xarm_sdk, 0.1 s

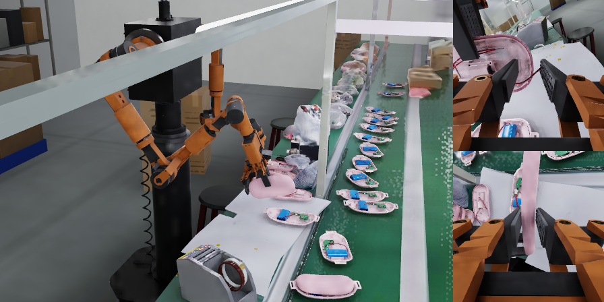R 427 -127 190, 28 31 -91, 11 -95 -29, 20. L 366 -105 138, 17 -95 -27, -90 -4 -43, 31. Base. Camera 820 -1739 903, -30 89 -34, 95 32 0
right.set_servo_cartesian([426.9, -126.8, 189.5, -162.3, -17.2, 1.0])
right.set_gripper_position(230)
left.set_servo_cartesian([365.7, -104.7, 138.5, -121.9, -59.4, -141.4])
left.set_gripper_position(364)
base.move(0.0, 0.0, 0.0)

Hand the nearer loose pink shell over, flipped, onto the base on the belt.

right.set_gripper_position(0)
left.set_servo_cartesian([364.8, -100.5, 144.0, -121.0, -59.2, -142.4])
left.set_gripper_position(372)
base.move(-0.1, 0.0, 0.0)
